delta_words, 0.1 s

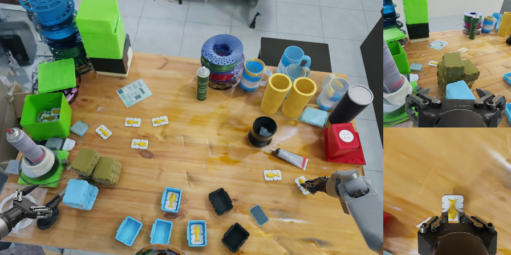R 491 1187 391, -18 91 37, -89 0 -45, 20. L -469 1010 299, 38 59 71, 89 -2 -46, 103. Camera 1233, 2 88 48, 100 -2 0

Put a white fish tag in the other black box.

R left 2 tipaway 0 close 20
